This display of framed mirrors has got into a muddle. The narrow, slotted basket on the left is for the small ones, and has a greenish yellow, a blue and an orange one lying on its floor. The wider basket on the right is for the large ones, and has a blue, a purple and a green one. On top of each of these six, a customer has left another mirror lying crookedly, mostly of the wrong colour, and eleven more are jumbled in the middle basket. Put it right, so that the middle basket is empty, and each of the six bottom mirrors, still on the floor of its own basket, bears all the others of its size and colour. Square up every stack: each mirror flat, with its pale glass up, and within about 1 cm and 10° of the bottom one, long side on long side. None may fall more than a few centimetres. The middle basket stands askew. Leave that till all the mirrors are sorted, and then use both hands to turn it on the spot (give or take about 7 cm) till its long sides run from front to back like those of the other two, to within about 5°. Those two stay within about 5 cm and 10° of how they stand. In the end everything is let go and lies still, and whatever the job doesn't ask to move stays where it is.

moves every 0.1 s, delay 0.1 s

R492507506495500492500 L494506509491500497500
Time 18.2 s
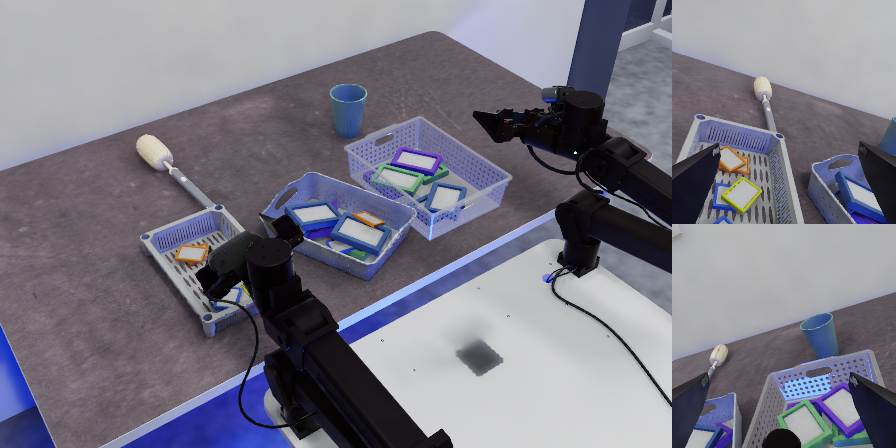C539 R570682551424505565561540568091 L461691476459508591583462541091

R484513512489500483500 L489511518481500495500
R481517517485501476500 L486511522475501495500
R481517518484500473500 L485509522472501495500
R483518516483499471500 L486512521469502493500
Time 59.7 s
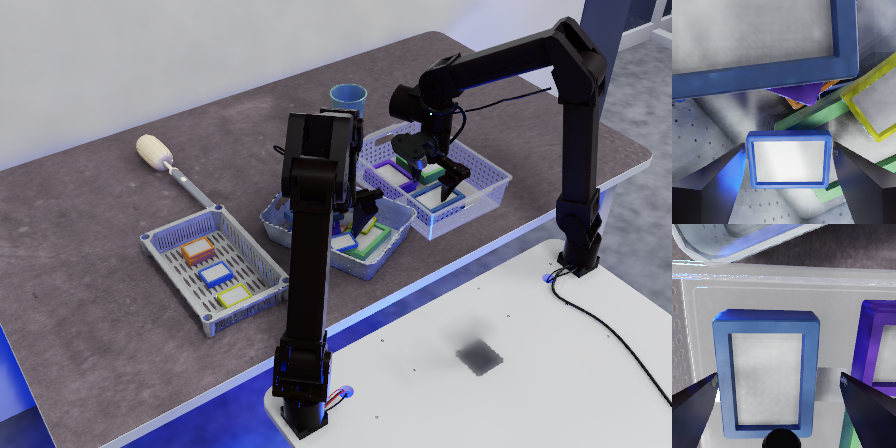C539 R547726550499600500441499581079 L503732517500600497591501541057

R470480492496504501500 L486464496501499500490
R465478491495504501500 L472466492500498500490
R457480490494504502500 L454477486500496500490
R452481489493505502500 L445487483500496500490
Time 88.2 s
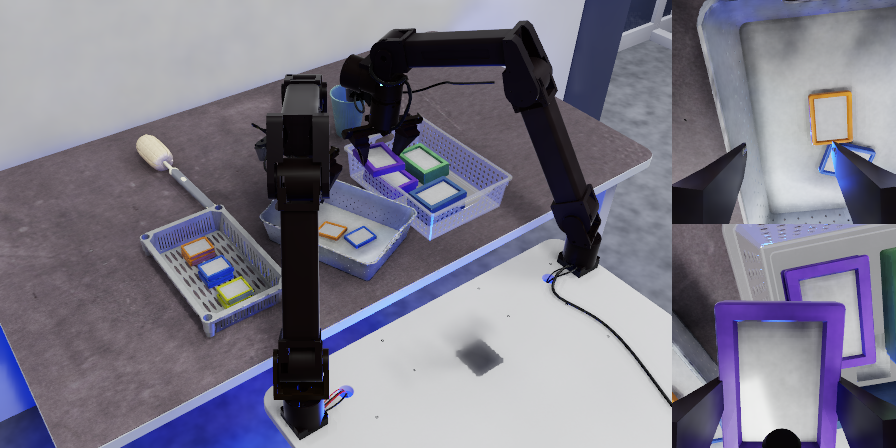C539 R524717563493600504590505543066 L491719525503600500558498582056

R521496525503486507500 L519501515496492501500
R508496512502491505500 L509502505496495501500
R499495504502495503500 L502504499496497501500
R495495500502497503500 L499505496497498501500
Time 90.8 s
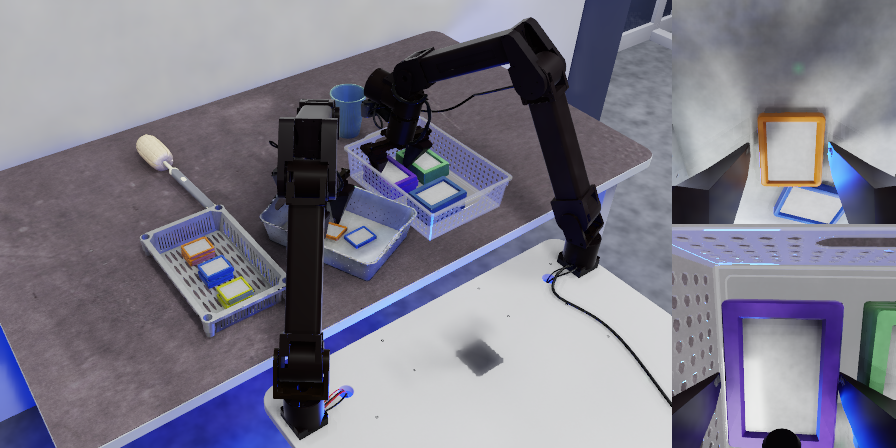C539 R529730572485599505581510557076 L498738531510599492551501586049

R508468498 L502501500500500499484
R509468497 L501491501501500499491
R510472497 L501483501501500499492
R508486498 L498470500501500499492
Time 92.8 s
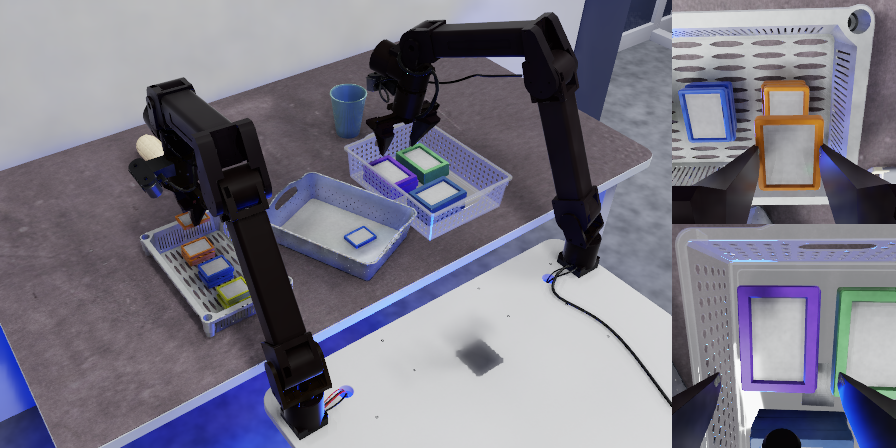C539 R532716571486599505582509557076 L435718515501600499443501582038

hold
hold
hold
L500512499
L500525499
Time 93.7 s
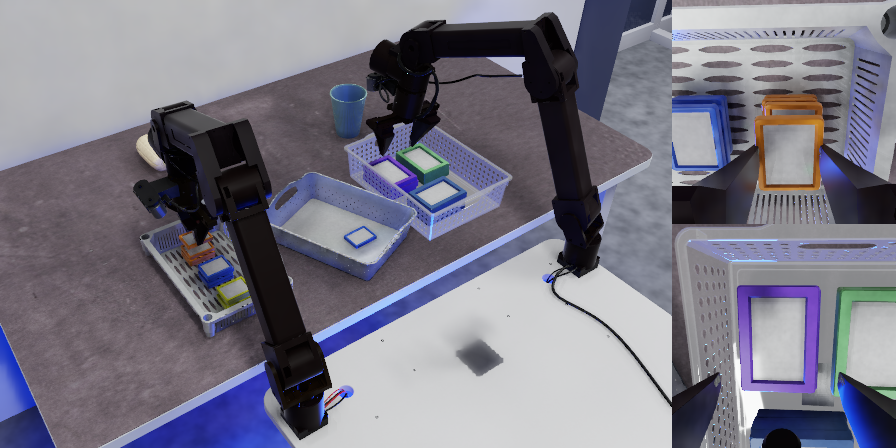C539 R532716571486599505582509557076 L435730514501600497442503582038

L499511502500500501514
L499505500500500501513
L501493500500500501509
L502485500
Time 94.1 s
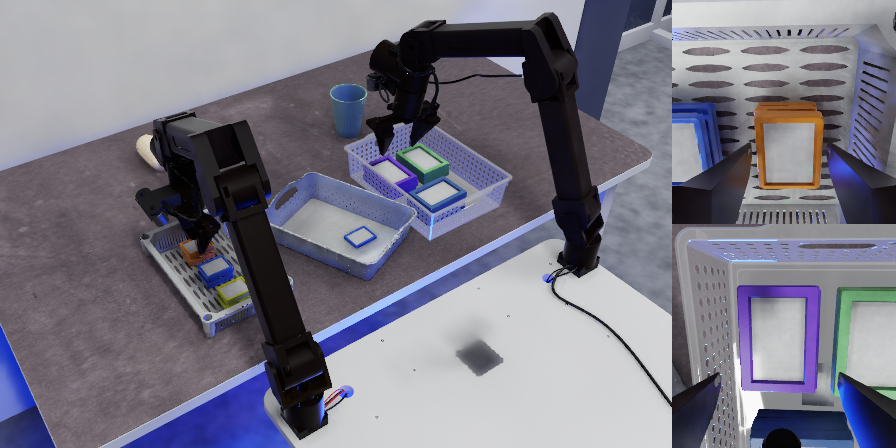C539 R532716571486599505582509557076 L435733515500600497442502582050

L513477502500504500500
L524474504500509500500
L542479507500519500506
L552485508500527499506
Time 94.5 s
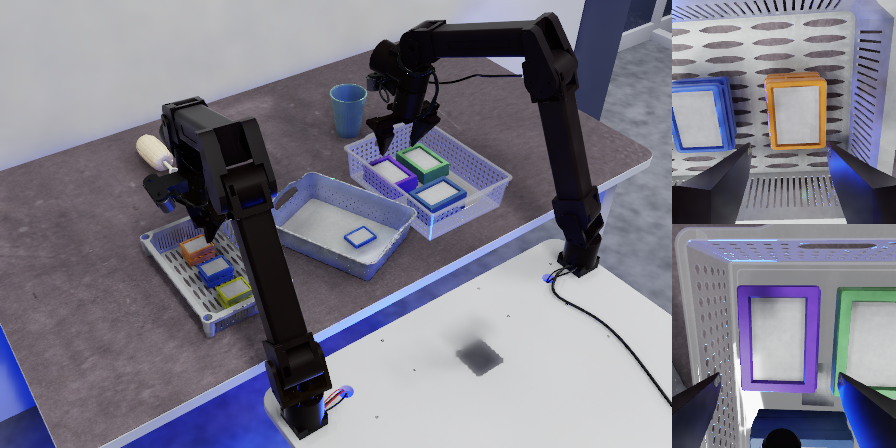C539 R532716571486599505582509557076 L441726516500600497448502586051

L558490508500533499508
L558493507500536499506
L556494507500537499508
L554494508501537499506
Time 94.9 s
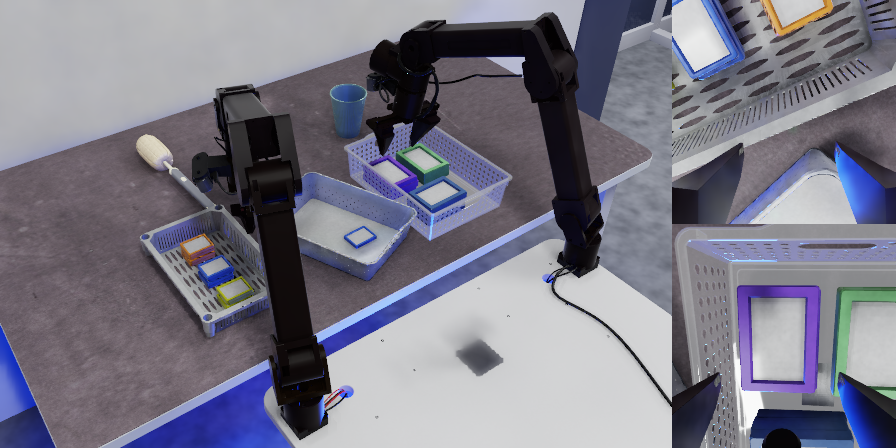C539 R532716571486599505582509557076 L463723520499600497487503599061

L553495508501537499508
L554494508501537499505
L555494508501537498507
L556494509500537498505
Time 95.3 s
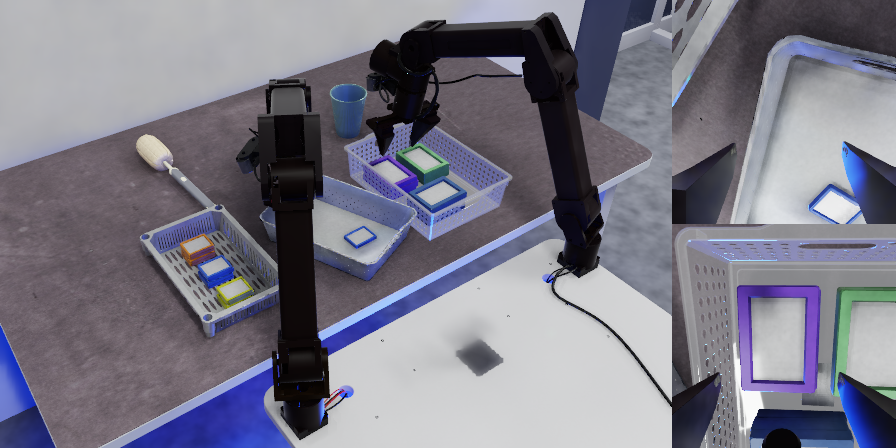C539 R532716571486599505582509557076 L484721523499600498533502594070

L559496509499536499500
L561496508500534499500
L550496506500526499500
L537497505500519499500
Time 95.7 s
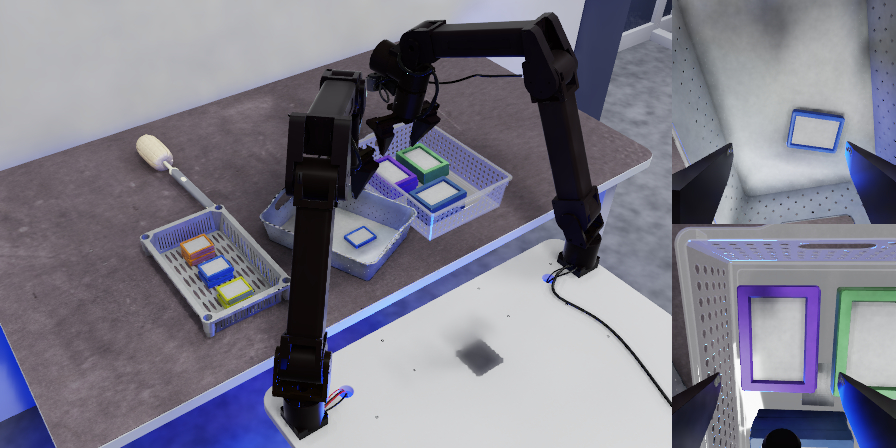C539 R532716571486599505582509557076 L506719527499600499570502571074

L517499503499509499500
L506500501499504499500
hold
hold
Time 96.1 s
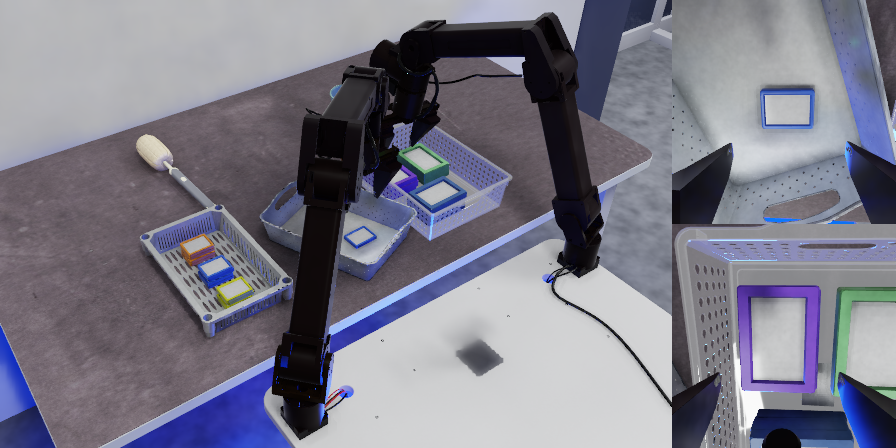C539 R532716571486599505582509557076 L513719527498600498578503562074

hold
hold
hold
hold
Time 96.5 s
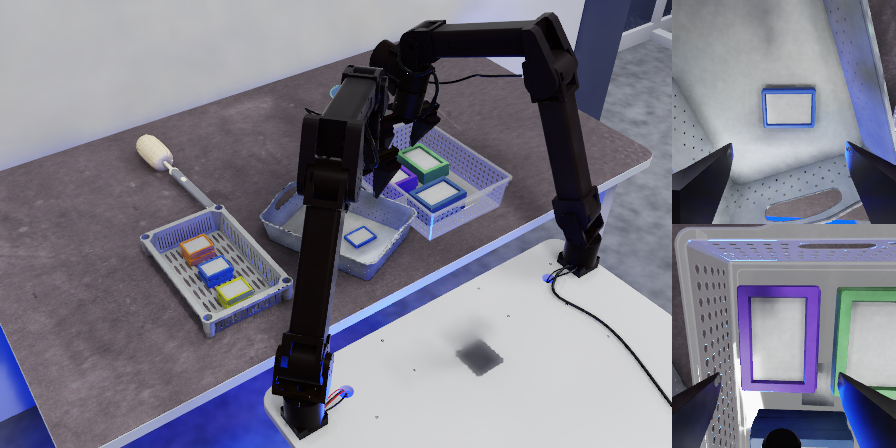C539 R532716571486599505582509557076 L513719527499600498578503562074

hold
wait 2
R506493500500499499500 L500510500
R513487499500499497500 L500521500
R522478499501499494500 L500531500
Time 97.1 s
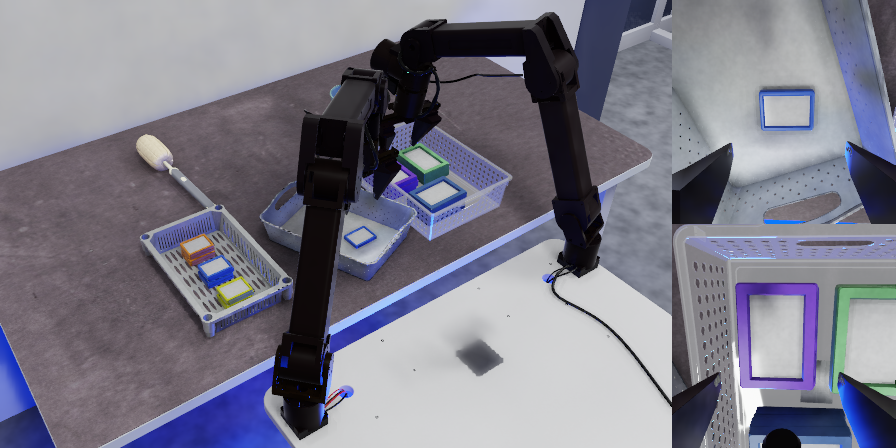C539 R533715571487599505582508556076 L513721527499600497578502562074

R527473499501499492500 L501534501
R526476499501499492500 L501531502
R522481498500499494500 L501528502
R512491498500499496500 L501521501
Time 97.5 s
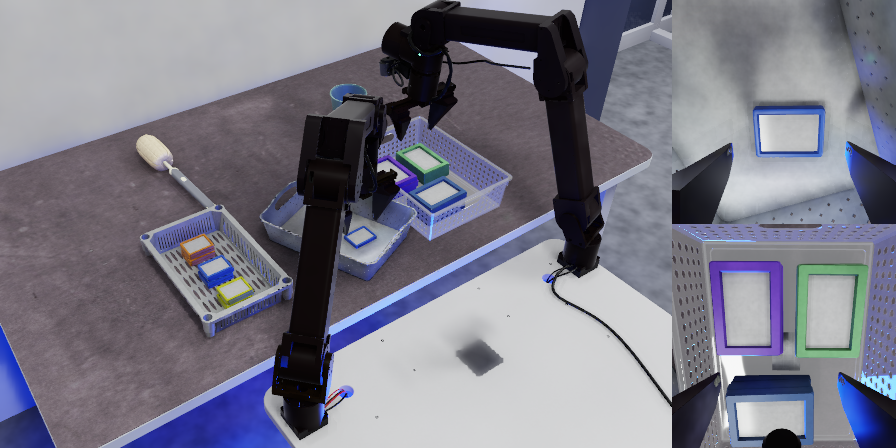C539 R541706571495600506583501556076 L513733527499600497578502562074

R505496499 L501516500
L501509500501500500491
L501506500501500500491
L500503500500500500479
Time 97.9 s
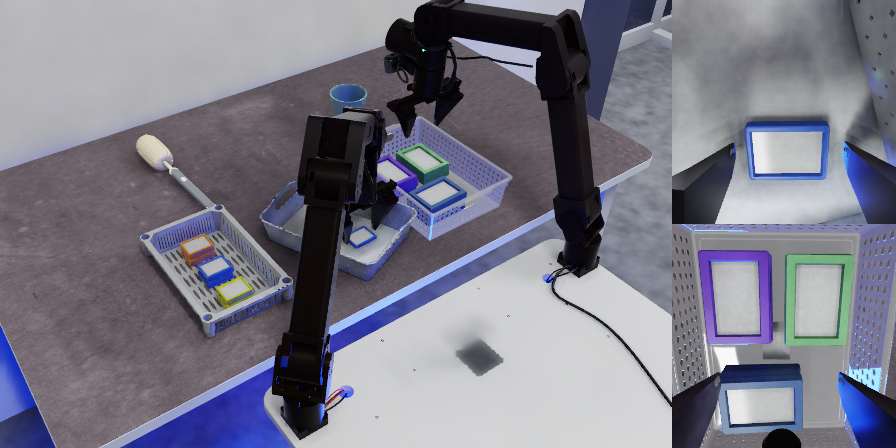C539 R544704571497600506583499556076 L513739527499600498578501562068

L500501499500500500484
L500501499500500500491
L500501499500500500493
L500501499500500500493
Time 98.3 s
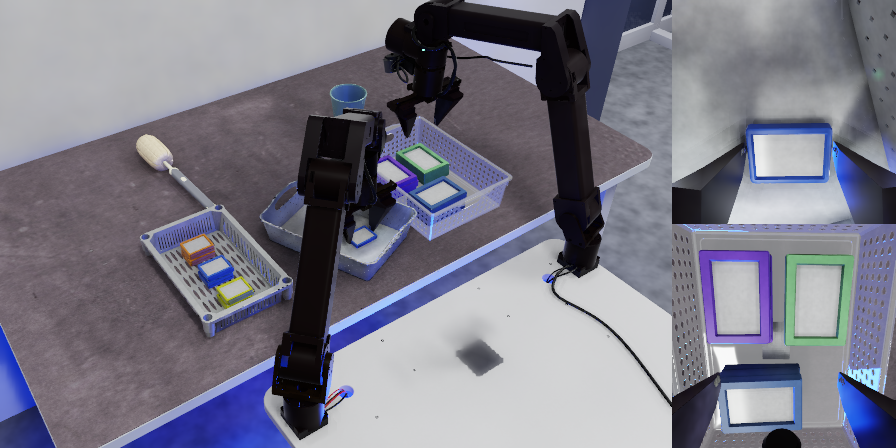C539 R544704571497600506582499557076 L513739528500600499578501562058

L500501499500500500493
L498493498
L496486497
L486476493
L478469492
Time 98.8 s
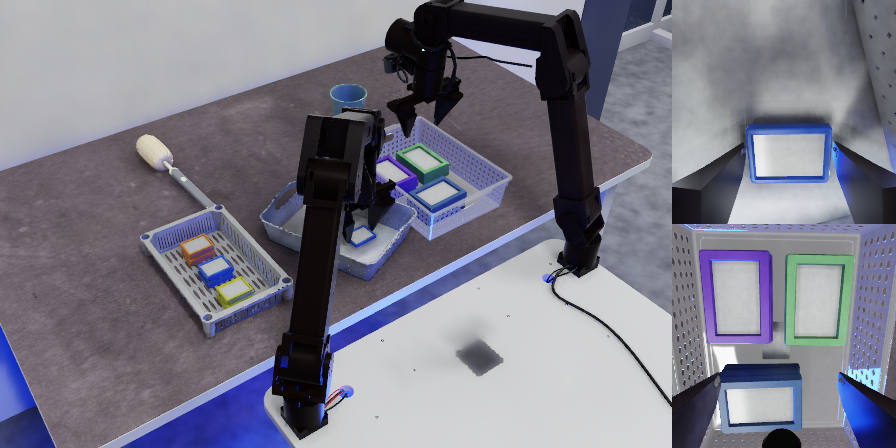C539 R544704570497600506582499557076 L512737527500600498579501562058

L465466487
L458467482499501500490
L450464478499502500490
L447462476500503500490
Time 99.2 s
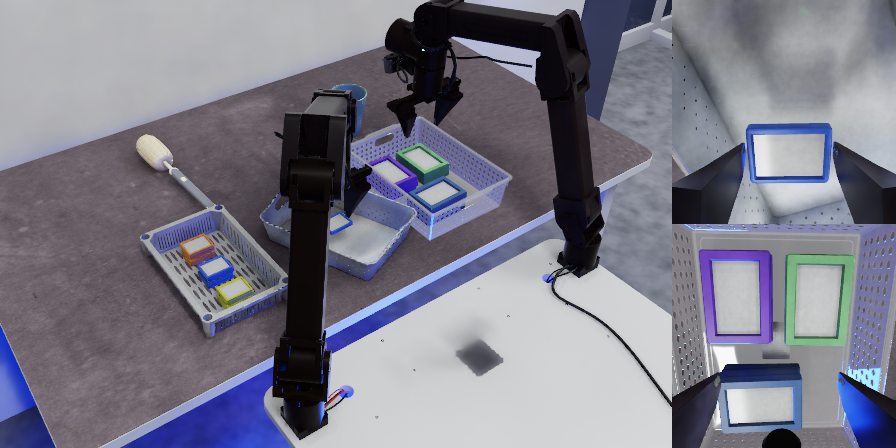C539 R544704570497600506582499557076 L498725522500600499578501563057

L442468474500503500490
L440475473499503500490
L437488472499504500490
L437497472500504500490
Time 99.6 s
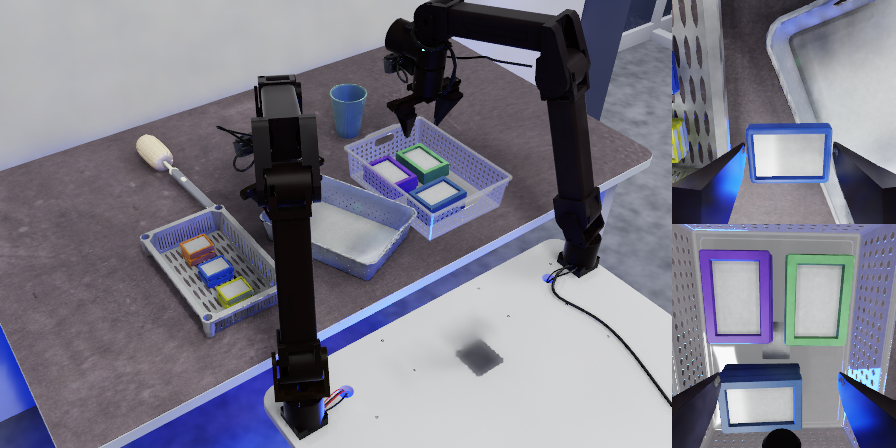C539 R544704570497600506582499557076 L475715513500600499579501562057

L439502474500504500490
L442504478501504501490
L454502483502504501490
L465501487501503501490
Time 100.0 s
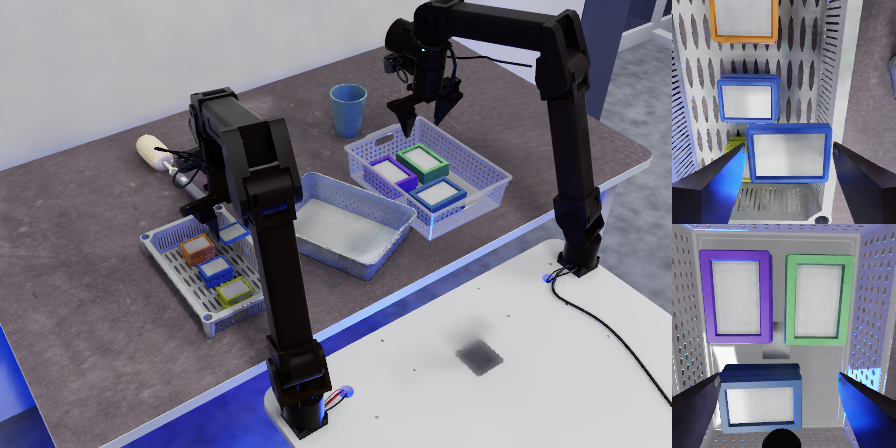C539 R544704570497600506582499557076 L453716502501600497580500561057

L483499495501503501490
L494498499
L499498502
L500498502
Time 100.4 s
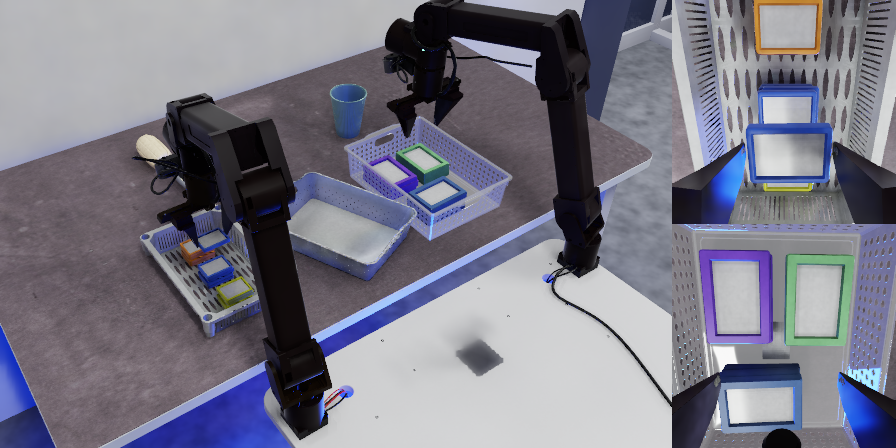C539 R544704570497600506582499557076 L446717500501600498581501559057

L500498502
L500498502
L500498502
L500498501
hold
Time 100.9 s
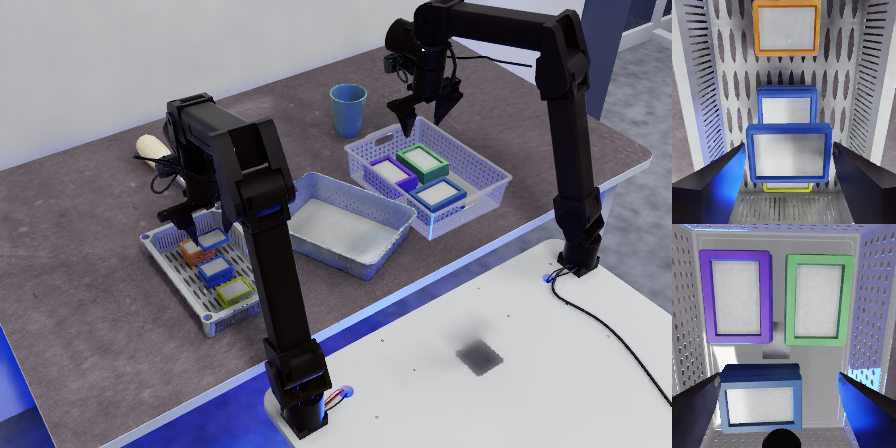C539 R544704570497600506582499557076 L446717500501600498581500558057

hold
R490504494498496501492 L499512500
R480509487496493501492 L499524500501500501490
R470513479494489502479 L499532500
R465514475492486503483 L498533502
R464513476492485504475 L498527502
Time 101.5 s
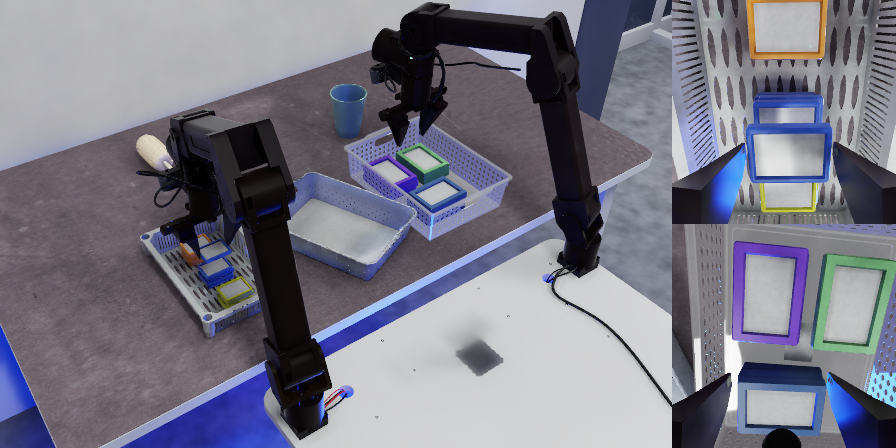C539 R536707565497600501576502565058 L446725500500600499581501558057

R465513477491485504483 L498521501
R465514476491484504480 L499510501501500501514
R464515474491484505487 L499505500500500501513
R469513476493487504493 L500495499500500500510
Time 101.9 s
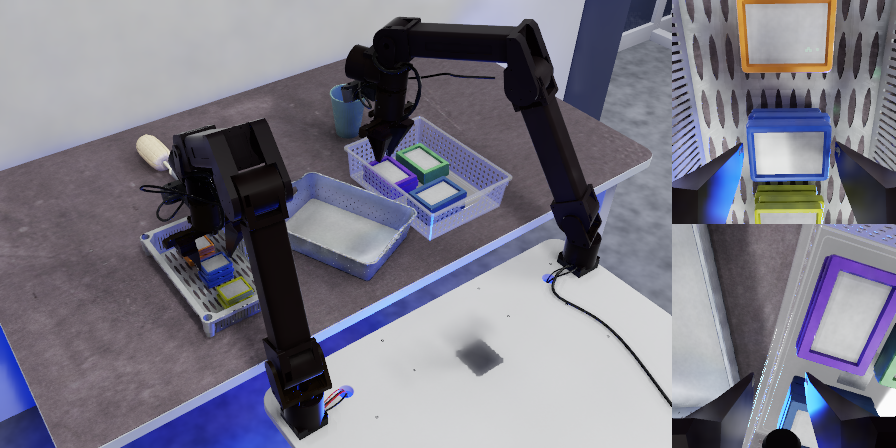C539 R523713557493599490561512578031 L446731500499600500581501558064

R473510480494490504500 L500487499
R485505489496495503500 L501475499
R494502495498498501500 L501468498
R498500499 L502468497
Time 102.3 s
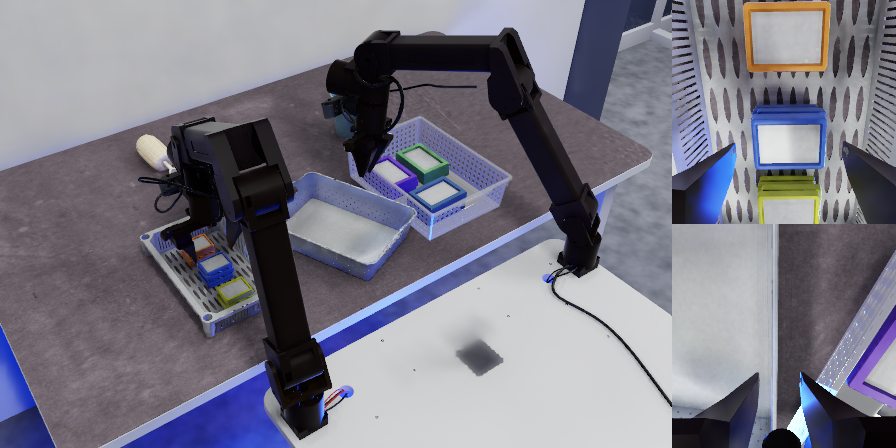C539 R515716550492598484552518584027 L445725501499600500581501558070

L502471496
L502483496
L502493497
L502499497
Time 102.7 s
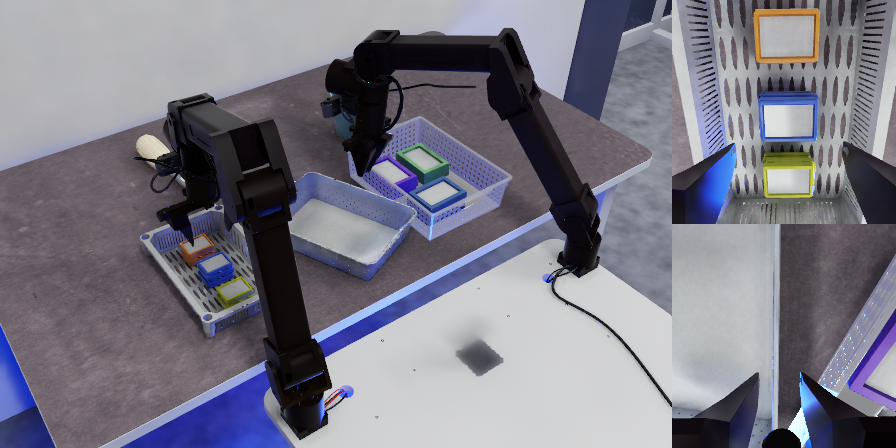C539 R514716551491598484551518584027 L446717501499600500581501558070

hold
hold
hold
L513500501501497499494
L525500504502495498494
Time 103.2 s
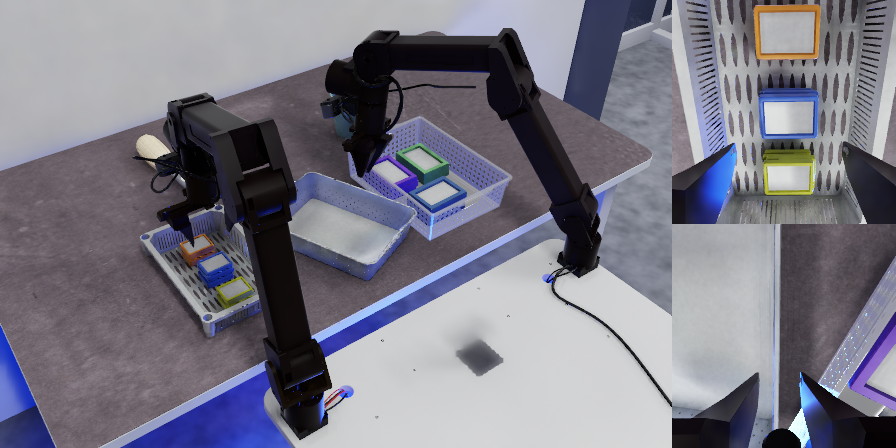C539 R514716550492598483551519584027 L446716500499600500581501558069

L542500508504490497482
L551500510506485495485
L555499511507482493476
L554499512507480493483
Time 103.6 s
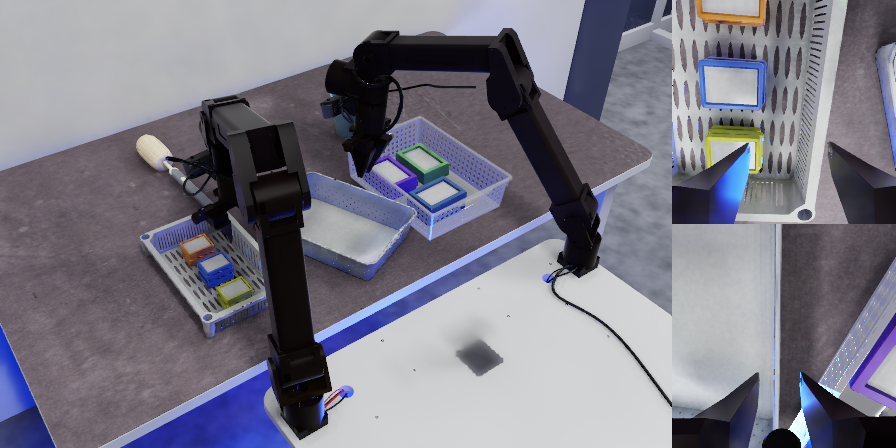C539 R514716550492598483551519584027 L462716502503600504574495567047

L553500511506481493483
L554500511506481493490
L543500509504485495495
L533499508503489496500
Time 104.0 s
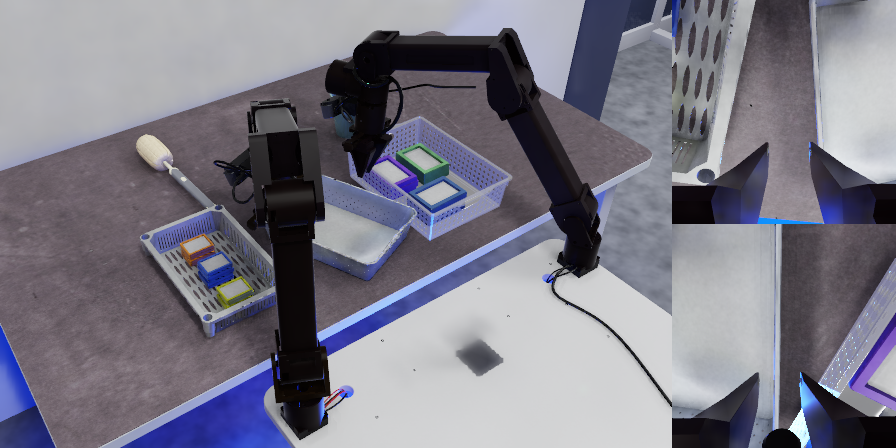C539 R514716550492598483551519584027 L483716506509599512559484579027

L515500505502493498500
L505500502501496499500
hold
hold
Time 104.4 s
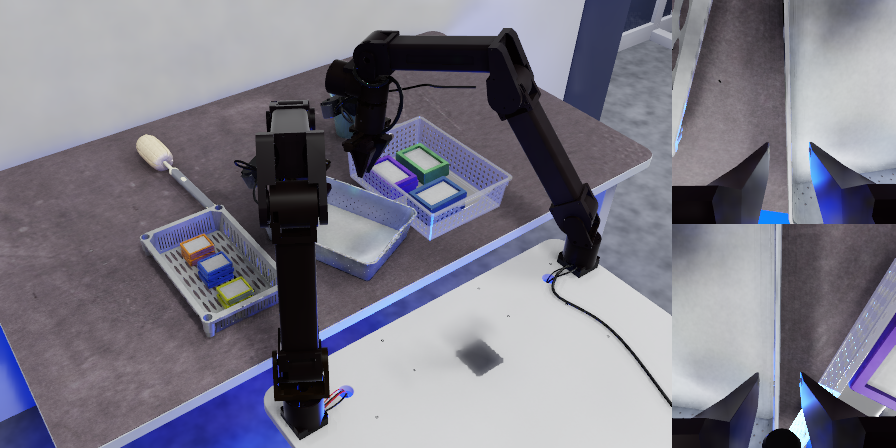C539 R514716550492598483551519584027 L489716508511598515552481583026

hold
R499510498 L500511503
R497520496 L501521505
R496526494 L502529507
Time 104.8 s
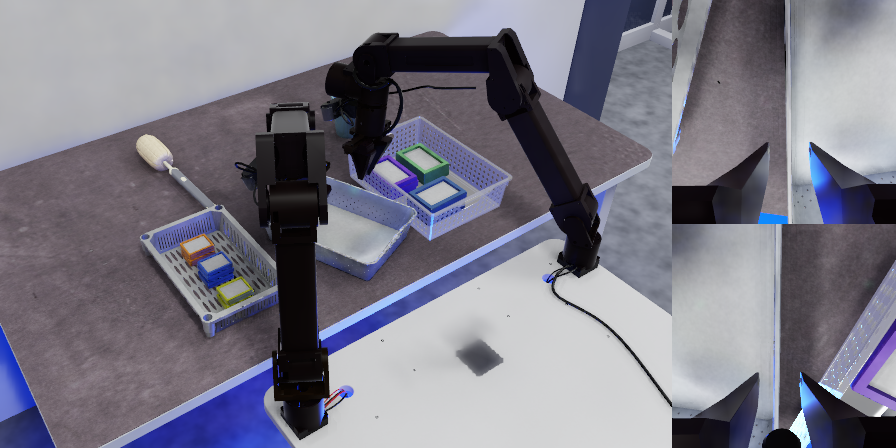C539 R515719550492598483551519584027 L489718508511598515552481584026

R494527495 L503530508
R495522497 L502525508
R495518498 L501520507
R497509499500502501480 L500511504500500501481
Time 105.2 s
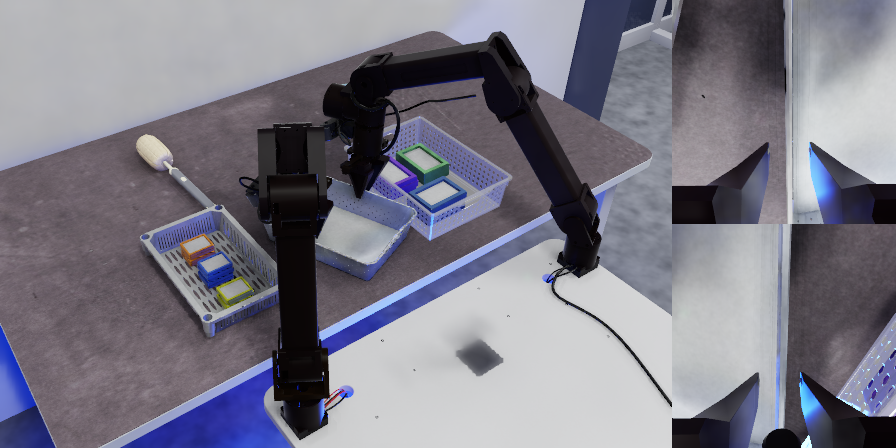C539 R514728547493598483551519584027 L490728510511598515552481584026

R498504500500501501480 L500505502500500501481
R499501501500501501484 L500502500500500501483
R500500501500501500495 L500502500500500501493
R502500500501503500500 L498502500500502501500
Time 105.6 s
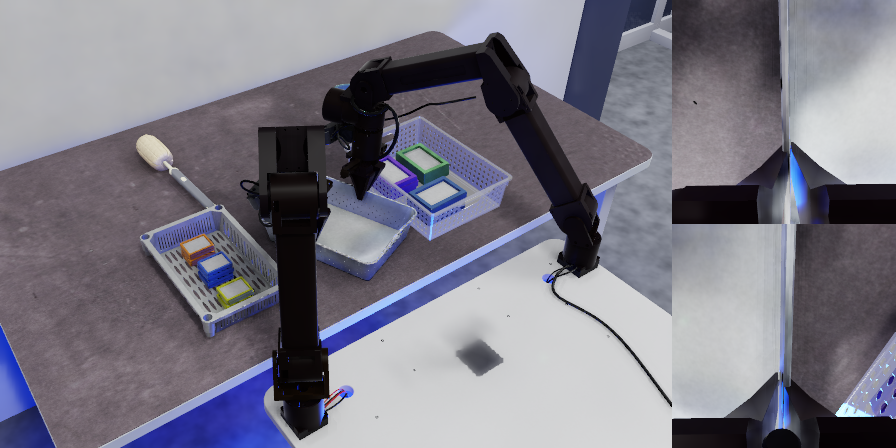C539 R513729547491598482551520584002 L490729511511598516551481584003

R503501500501505500500 L497502501500504501500
R504500498501507500500 L495502503499506501500
R505500498501509500499 L493502504499508501498
R506500497501511500499 L492502505500510501498
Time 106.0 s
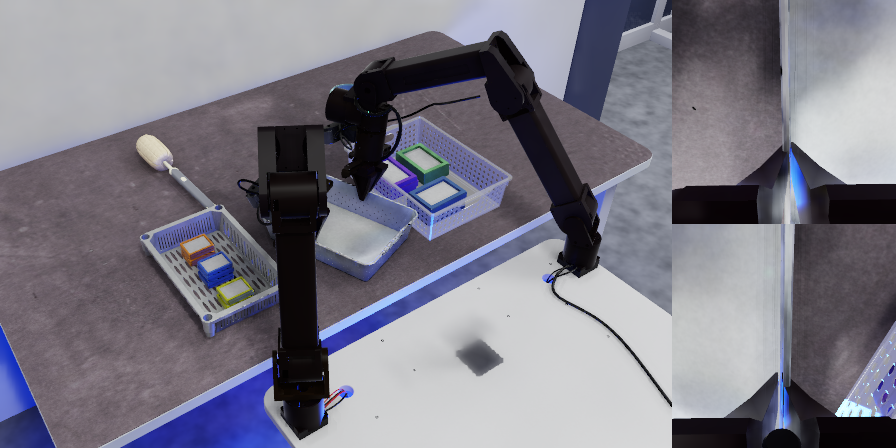C539 R514729546490598482556520580002 L490729511512598515556481581003

R506500496501512500499 L491502505500512501498
R507501495501513499499 L490502505499513501498
R507501494501513499499 L490502506499513501498
R507500495501513499499 L491502506499513501498
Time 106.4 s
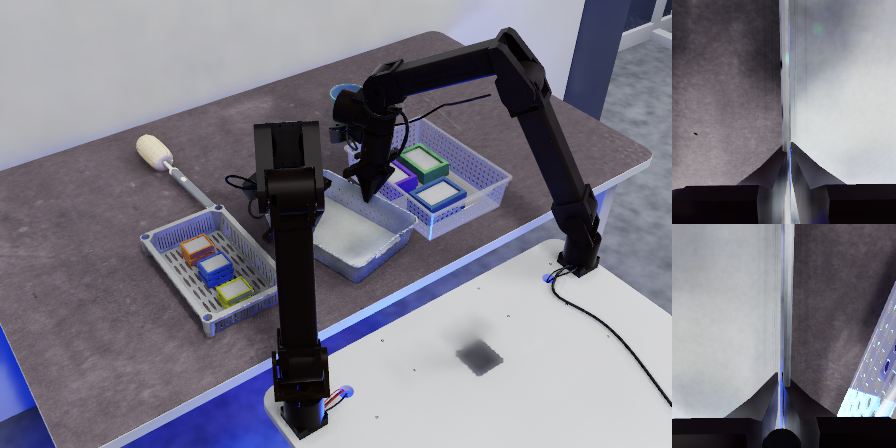C539 R516729545487598484567521571002 L487729513515598514566480572003

R507500495501513499499 L492501506500512501498
R506500495501512499499 L493501505500511501498
R506500495501511499499 L493502505500511501498
R505500496501509499499 L494502505500509501498
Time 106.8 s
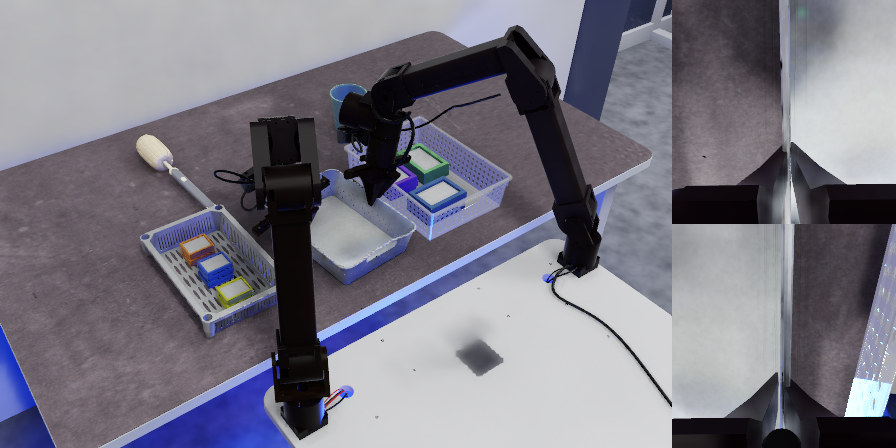C539 R518729542485598486576521561002 L485729515517598511576480562003

R504500497501507499499 L495502505500507501498
R503500499501505499519 L497501503500505501519
R503500500501503499519 L498501502500503501519
R504490502501501499514 L497492500500501501514
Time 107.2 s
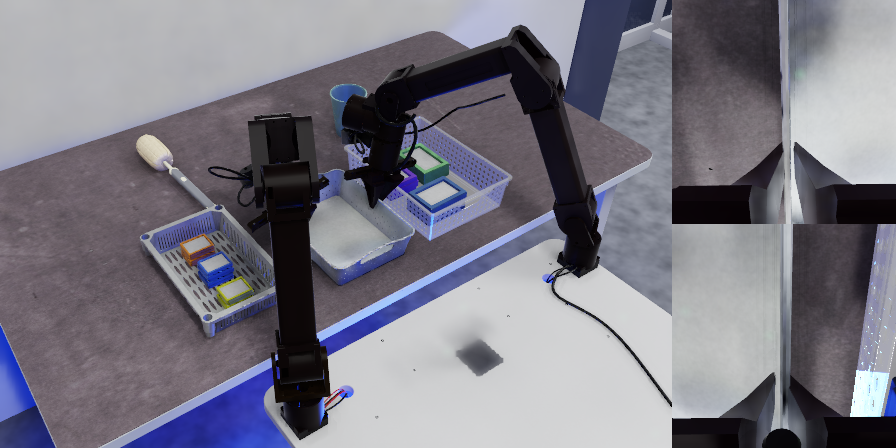C539 R519730541485598487581520555012 L484729516517598510580480556013

R505480504 L496483499
R508468506503500498510 L493471494499500502509
R512463507504500496510 L491463491498500504509
R516465506505500494520 L491464487495500506520
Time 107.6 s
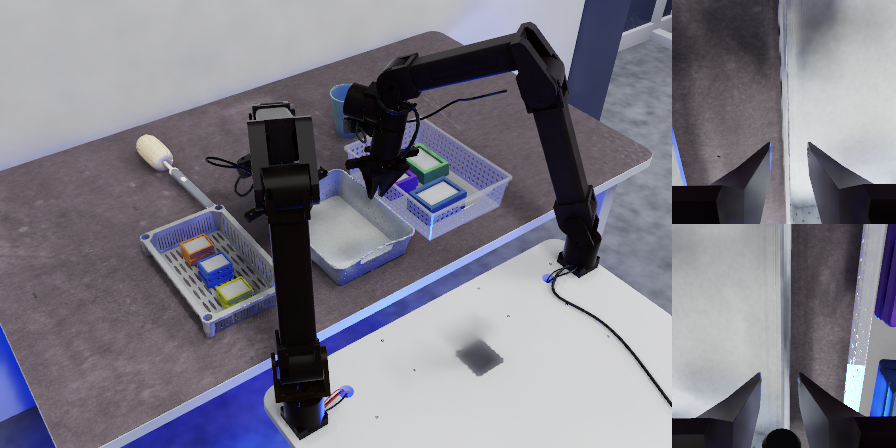C539 R520721541486598488581519555027 L483722516515598510581482556026

R519470504506500492516 L492470485494500507516
R521474503507500491523 L493474482493500507523
R522474502507500491516 L493475481494500507516
R523476502506500492510 L493476479494500507509
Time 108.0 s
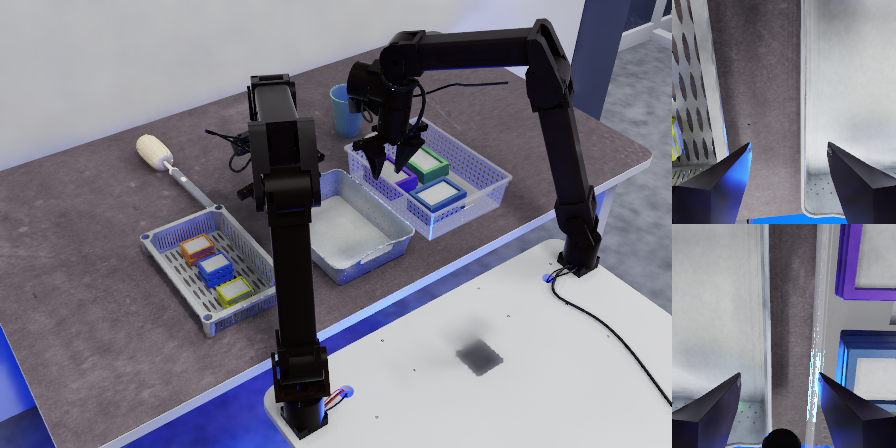C539 R525710542494600494582509557054 L480711511507600504582492557054

R524477502505500493500 L493478478495500507500
R516486502504500495500 L496487486497500504500
R508493502503500497500 L498494494
R503499502
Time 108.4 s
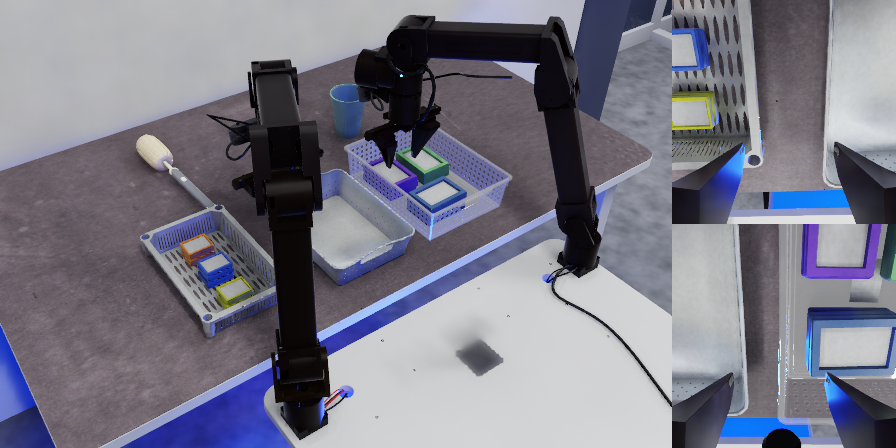C539 R532704542500600498582501557060 L478704505501600499582500557059

R502499502
R502499502
R502499502
R501500502
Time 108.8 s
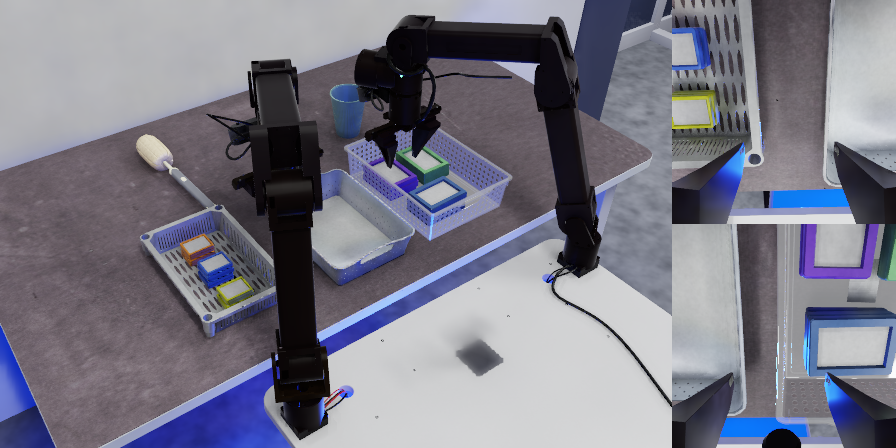C539 R532703543501600499582500557060 L478704505501600499582500557059

hold
hold
hold
hold
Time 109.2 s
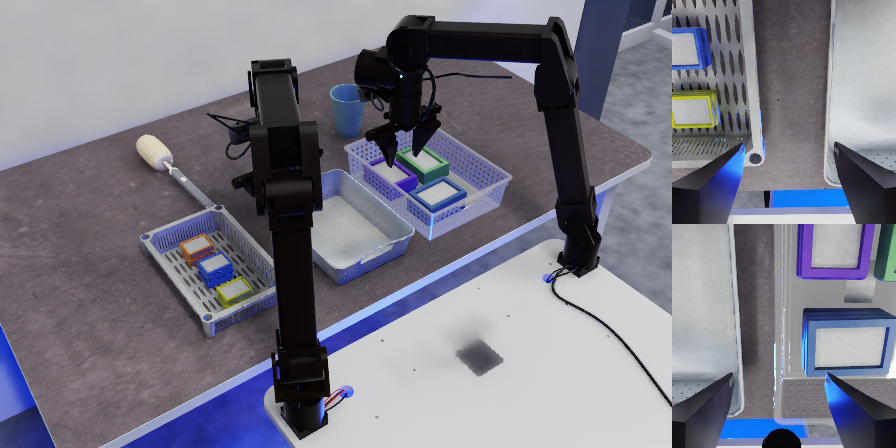C539 R532703543502600500582499557060 L478704505500600499582500557059

hold
hold
hold
hold
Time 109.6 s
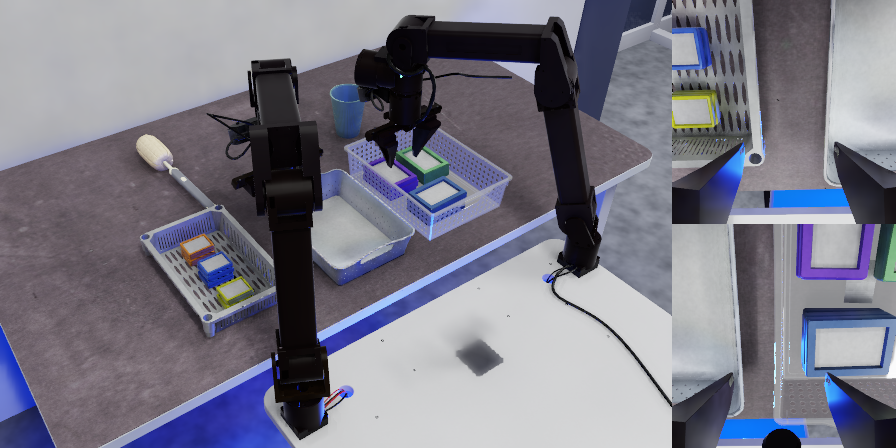C539 R532703543502600500582499557060 L478704505500600499582500557059

hold
hold
hold
hold
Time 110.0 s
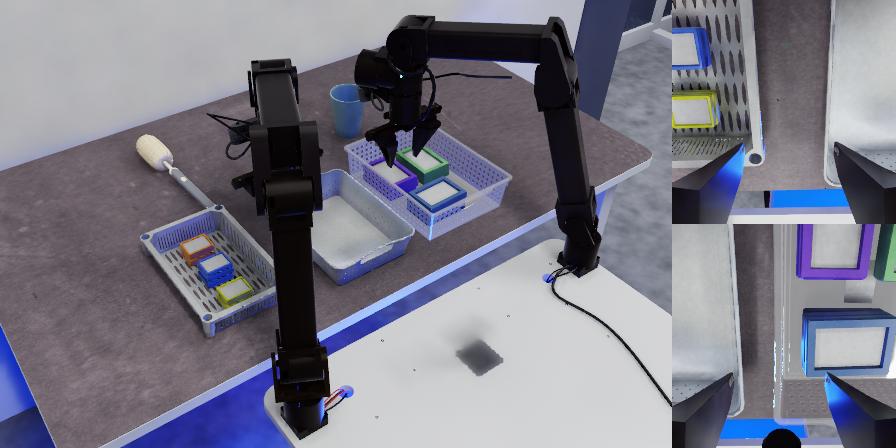C539 R532703543502600500582499557060 L478704505500600499582500557059

hold
hold
hold
hold
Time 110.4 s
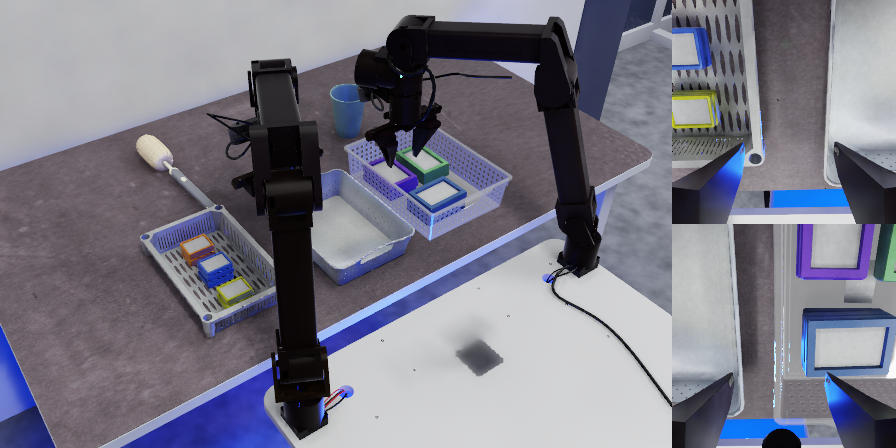C539 R532703543502600500582499557060 L478704505500600499582500557059

done
